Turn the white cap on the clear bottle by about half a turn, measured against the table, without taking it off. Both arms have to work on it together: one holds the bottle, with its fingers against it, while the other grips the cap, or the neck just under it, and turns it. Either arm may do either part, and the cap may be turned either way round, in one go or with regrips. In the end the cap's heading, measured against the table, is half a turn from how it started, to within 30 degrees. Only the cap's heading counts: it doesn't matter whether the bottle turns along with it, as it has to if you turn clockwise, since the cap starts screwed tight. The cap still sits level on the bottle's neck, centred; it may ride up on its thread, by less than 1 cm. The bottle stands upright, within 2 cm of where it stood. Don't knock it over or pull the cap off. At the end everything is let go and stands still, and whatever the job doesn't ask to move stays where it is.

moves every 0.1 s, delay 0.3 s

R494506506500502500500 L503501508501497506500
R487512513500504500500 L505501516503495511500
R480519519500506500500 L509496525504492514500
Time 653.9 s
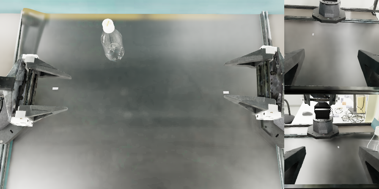C574 R543630294400500507507498600067 L459636289599513498498497400067

R476522523499507500500 L510494528503491515500
R482517517499505500500 L508493522502493511500
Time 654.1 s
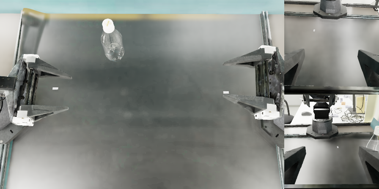C574 R542631296400500509509498600067 L460639291598521500501498400067

R482516517500505501500 L508493522502494512500
R478517519500505501500 L510492525502494513500
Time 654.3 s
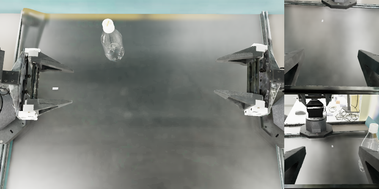C574 R537636301401501515514499599067 L462639297594533508507502400067

R482513517500504501500 L509492521501494510500
R480510518500504502500 L509492522500494511500
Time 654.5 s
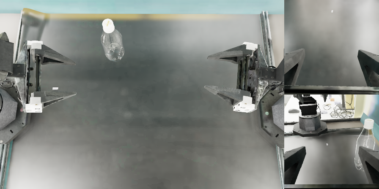C574 R535639303401501517517499599067 L462640300592538510509503400067

R476510520500504502500 L510492524500495513500
R480507516500504502500 L508492521500495510500
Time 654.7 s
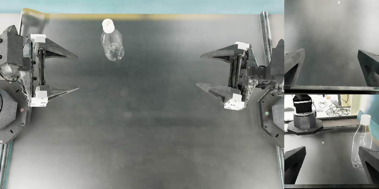C574 R532644306402503520520499598067 L464640305587547514514505401067

R479507517500504503500 L508492522499495511500
R475510519500504503500 L510492524499496513500
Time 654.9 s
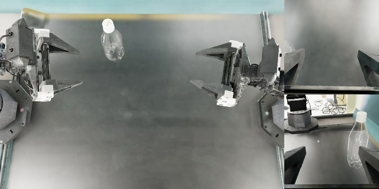C574 R528647309403503522522499598067 L465641308582554516515507401067

R480507516501503503500 L508492522500496510500
R479507518501503503500 L508492522499496510500
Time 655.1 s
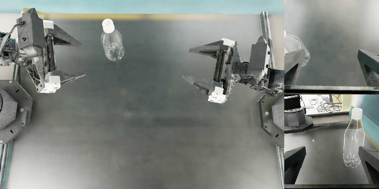C574 R525649312403503524524499597067 L466641312577561518518507402067

R475509520501503502500 L509492524498497512500
R479506516501502502500 L507492520499497510500
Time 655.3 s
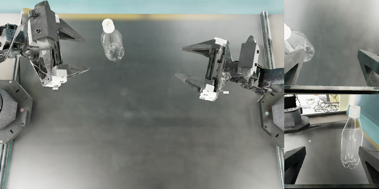C574 R521652315404503527527500596067 L467642317571568520520508402067

R478506517501502503500 L507492522498497510500
R474507519501503503500 L510493524498497512500
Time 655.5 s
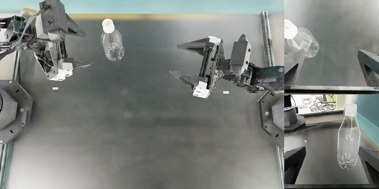C574 R516656320404503529529499596067 L469642321562575520521509403067

R478504516501503503500 L508492521498497509500
R477504516501502503500 L507493522498498511500
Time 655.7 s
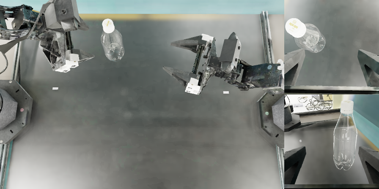C574 R513659322405503530530499595067 L470643325556581520521509403067

R474505518501502503500 L508494524497498513500
R480501515501502502500 L507493518498499509500
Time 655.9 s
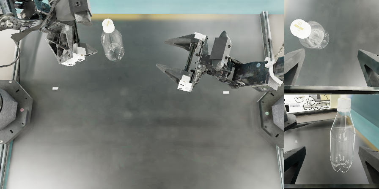C574 R510661325405503532532500595067 L471643328550584520523509403067

R481498513501501503500 L506493517497499509500
R480497512501501503500 L506492515497500510500
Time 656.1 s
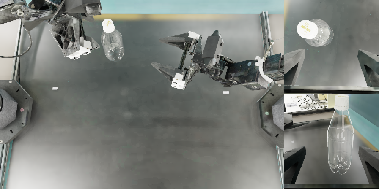C574 R506664328406503533533500594067 L472644331542589518522509403067

R482497511 L505493513497500509500
R484494509 L503492512497500508500
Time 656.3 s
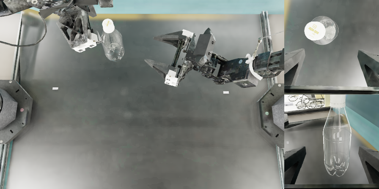C574 R502666331406503534534500594067 L473645335533593515522508403067

R486493508 L503493510497501508500
R486492507501501502500 L502492509497501507500
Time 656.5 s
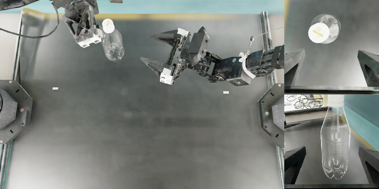C574 R500667332406503535535500594067 L474646337528595513521507403067

R489491505 L502491505498501505500
R490491503 L502491504498501505500
